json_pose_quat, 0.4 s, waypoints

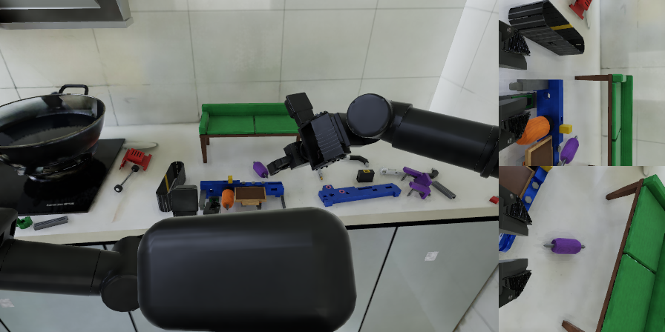R 625 -124 89, 65 25 -72, 36 -93 0, 29. L 543 97 42, 96 -5 -26, -5 -100 0, 34. Camera -67 20 562, 83 -7 -55, -8 -100 0
{"right": {"position": [0.625, -0.124, 0.089], "rotation": [0.067, -0.911, -0.169, -0.371], "gripper": 0.029}, "left": {"position": [0.543, 0.097, 0.042], "rotation": [0.017, 0.793, -0.021, 0.609], "gripper": 0.034}}

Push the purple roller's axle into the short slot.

{"right": {"position": [0.656, -0.105, 0.057], "rotation": [0.066, -0.911, -0.157, -0.376], "gripper": 0.028}, "left": {"position": [0.543, 0.098, 0.042], "gripper": 0.036}}
